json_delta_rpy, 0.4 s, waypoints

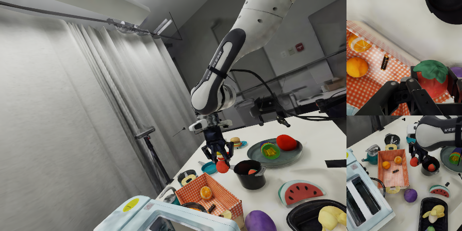R 638 -28 161, 4 21 -98, -100 -3 -4, 40. Camera 343 449 469, 66 -75 -6, -69 -58 -44

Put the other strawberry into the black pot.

{"arm": {"position": {"x": -37.5, "y": -80.8, "z": -20.1}, "rotation": {"roll": -3.4, "pitch": 2.3, "yaw": -15.2}, "grip": 0.01}}
